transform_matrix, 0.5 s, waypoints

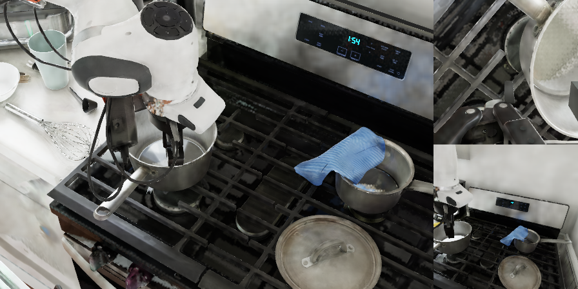R 372 -265 196, 15 17 -97, 63 74 22, 48. Camera -151 -819 1008, 52 45 -73, 65 -76 0
matrix: -0.763 0.629 0.146 0.372 0.646 0.744 0.169 -0.265 -0.002 0.224 -0.975 0.196; gripper: 0.048

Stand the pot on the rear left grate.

matrix: -0.763 0.629 0.149 0.385 0.647 0.743 0.170 -0.252 -0.004 0.226 -0.974 0.112
